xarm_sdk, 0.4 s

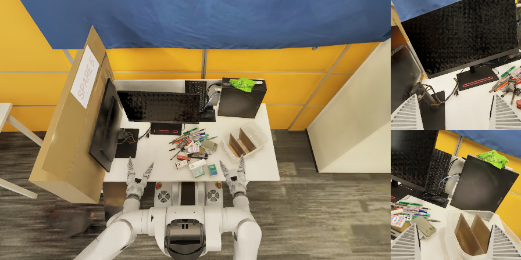R 364 -256 249, 93 1 -37, 13 -94 31, 118. L 364 252 246, 93 -1 -37, -13 -95 -30, 119. Camera -130 -25 1473, 49 -2 -87, -3 -100 1
right.set_servo_cartesian([364.4, -256.1, 248.9, 139.5, -61.1, 44.9])
right.set_gripper_position(838)
left.set_servo_cartesian([364.2, 252.2, 246.5, -141.6, -61.5, -42.7])
left.set_gripper_position(843)

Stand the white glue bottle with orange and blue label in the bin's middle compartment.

right.set_servo_cartesian([374.9, -250.6, 246.7, 132.4, -52.5, 55.4])
right.set_gripper_position(775)
left.set_servo_cartesian([363.9, 253.1, 246.5, -116.5, -33.5, -75.3])
left.set_gripper_position(768)
